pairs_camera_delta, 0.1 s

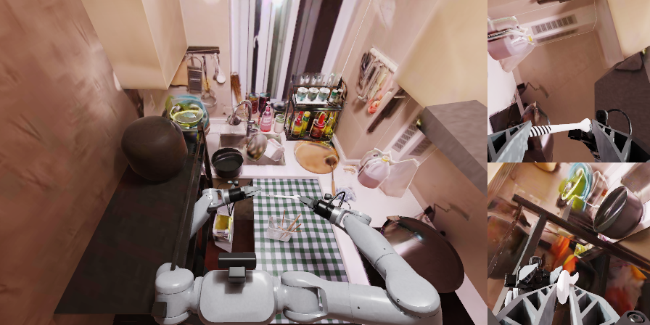R 263 169 929, -76 -31 56, 43 41 81, 8. L 81 144 993, 98 -17 7, -1 -43 -90, 46. Camera 1234, 2 -66 -75

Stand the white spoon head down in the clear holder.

R: position x=+18 y=-7 z=-5 rotation rx=+1.0 ry=-3.6 rz=+8.5 grip=-8 | L: position x=+12 y=-15 z=+0 rotation rx=-2.4 ry=+3.2 rz=-1.6 grip=-1
